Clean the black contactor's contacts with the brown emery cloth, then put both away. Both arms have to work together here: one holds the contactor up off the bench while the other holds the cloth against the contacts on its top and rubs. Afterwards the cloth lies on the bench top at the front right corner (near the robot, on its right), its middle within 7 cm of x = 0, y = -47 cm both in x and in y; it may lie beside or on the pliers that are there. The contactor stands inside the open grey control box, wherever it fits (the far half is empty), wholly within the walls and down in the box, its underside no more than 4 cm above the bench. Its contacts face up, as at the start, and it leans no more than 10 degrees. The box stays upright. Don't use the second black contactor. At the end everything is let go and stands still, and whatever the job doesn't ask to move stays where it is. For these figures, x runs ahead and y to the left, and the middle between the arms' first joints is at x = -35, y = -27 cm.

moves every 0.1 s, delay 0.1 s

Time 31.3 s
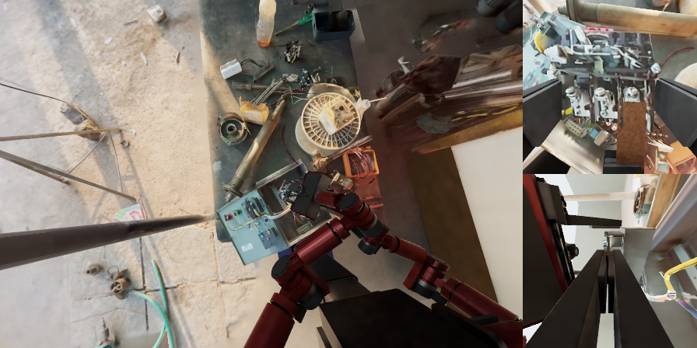C583 R546700257409500542501600501001e665712189 L532702260464592515541501591077e520663199

R498501496
R496501492
R493500485
R491500480
R492501483
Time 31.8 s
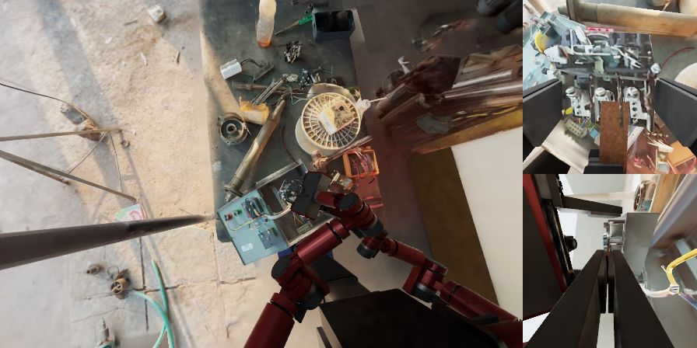C583 R544701253409500542501600501001e664713186 L532702260464592515541501591077e520663199

R494501487
R499500498
R503500507
R507500515
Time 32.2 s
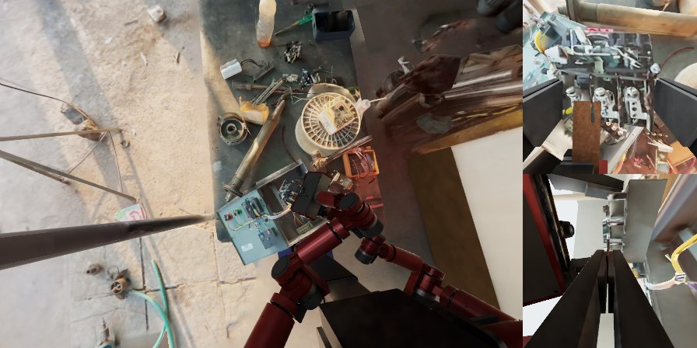C583 R542701249409500542501600501001e662713182 L532702260464592515541501591077e520663199

R509500519
R508500517
R506501513
R501501502
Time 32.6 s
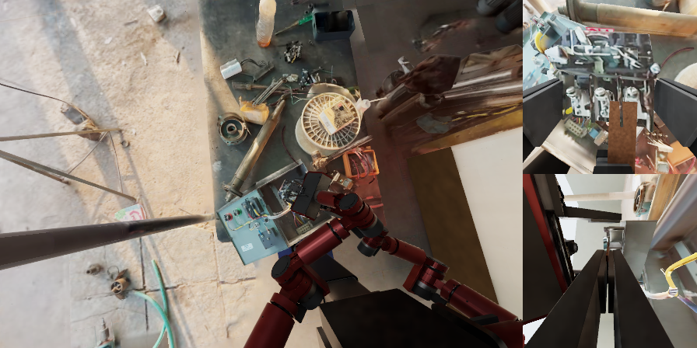C583 R545701256409500542501600501001e665713188 L532702260464592515541501591077e520663199

R497500493
R493500485
R491500481
R492500483
